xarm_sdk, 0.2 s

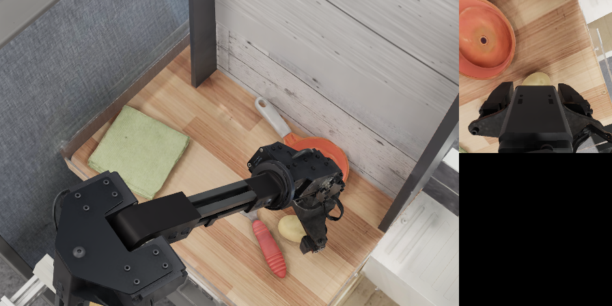R 310 -63 40, 0 1 -100, -43 -90 -1, 56. Camera 41 -188 837, 32 29 -90, 66 -75 0
arm.set_servo_cartesian([309.9, -63.3, 40.0, -179.4, 0.3, -25.7])
arm.set_gripper_position(850)

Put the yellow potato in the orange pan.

arm.set_servo_cartesian([307.5, -62.9, 29.3, -179.6, 1.6, -25.3])
